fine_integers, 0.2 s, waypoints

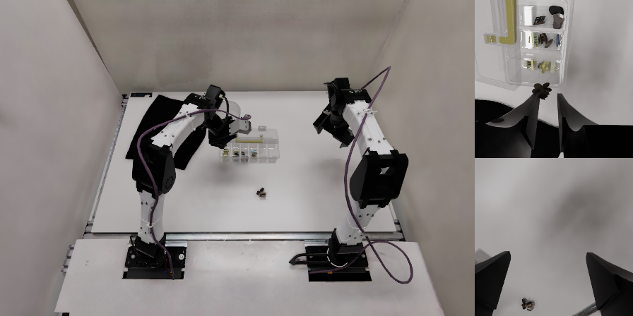R 388 -316 166, 29 -29 -91, -70 -71 1, 86. L 397 81 121, 7 -46 -88, -100 -3 -7, 22. Camera -183 23 954, 52 1 -85, 0 -100 -1
38773,-31603,16569,27040,-11009,5761,8597,39656,8105,12133,19932,-19690,5579,2155

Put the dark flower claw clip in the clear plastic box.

38755,-31591,16592,27044,-11001,5767,8570,40073,7680,8604,19345,-19680,5423,1492
